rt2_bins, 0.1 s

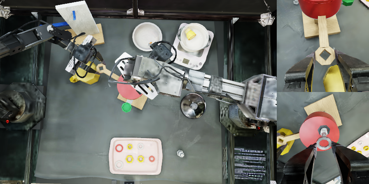R 90 -14 221, 1 2 -100, -71 -71 -2, 26. L 157 126 115, -39 -65 -65, -86 50 1, 36. Camera 3 -17 860, 9 -1 -100, 3 -100 1

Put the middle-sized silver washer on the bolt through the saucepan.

0 128 128 125 128 128 128 255 128 128 128 128 128 128 255
